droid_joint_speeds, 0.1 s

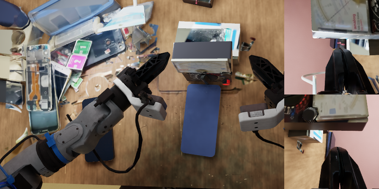R joints -14 -51 20 19 -36 -40 -9, 318 -172 102, 75 63 -21, 27 -1 96, 0. L joints -33 41 -55 -9 36 15 -2, 331 -11 101, 72 -66 -22, -28 1 -96, 0. Camera 153 -194 712, 16 34 -93, 6 -94 -33

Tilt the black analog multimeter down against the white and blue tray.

[0.00, 0.00, 0.00, 0.00, 0.00, 0.00, 0.00, 1.00, 0.00, 0.00, 0.00, 0.00, 0.00, 0.00, 0.00, 1.00]
